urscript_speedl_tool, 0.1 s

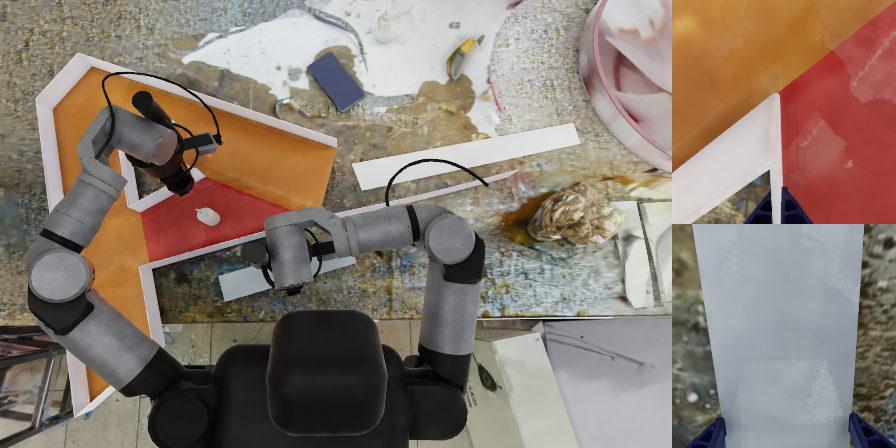R -70 1022 86, 0 100 0, 28 0 -96, 60. L -313 1011 289, 6 100 1, 49 -2 -87, 3. Camera 1068, 4 98 18, 100 -4 0

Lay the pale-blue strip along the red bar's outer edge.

speedl(in_tool([-0.112, -0.021, 0.012, 0.00, 0.05, -0.06]), a=5) # right
rq_move(144) # right
speedl(in_tool([0.000, 0.000, 0.000, 0.00, 0.00, 0.00]), a=5) # left
rq_move(255) # left
